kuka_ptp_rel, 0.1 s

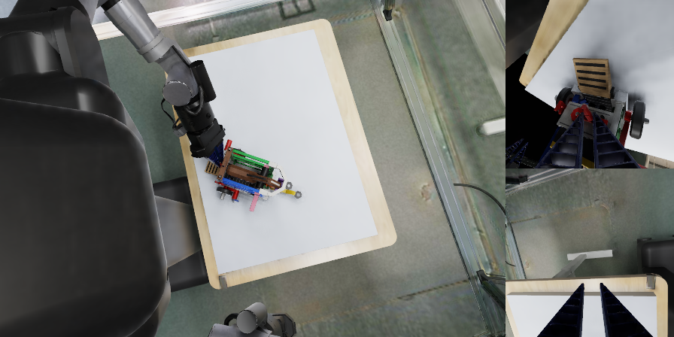R joints -13 -70 49 -138 -26 82 77, 201 -291 153, 18 -21 -96, -97 12 -21, 23. L joints -10 63 -65 -103 89 15 -56, 157 143 58, 9 -60 -79, 68 62 -39, 14. Camera 211 -50 995, 4 16 -99, 97 -24 0

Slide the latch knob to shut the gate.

R: GRIP(22.2)
L: PTP_REL {A1 -0.04, A2 0.19, A3 -0.04, A4 -0.34, A5 -0.61, A6 -0.03, A7 -0.71}
L: GRIP(13.5)
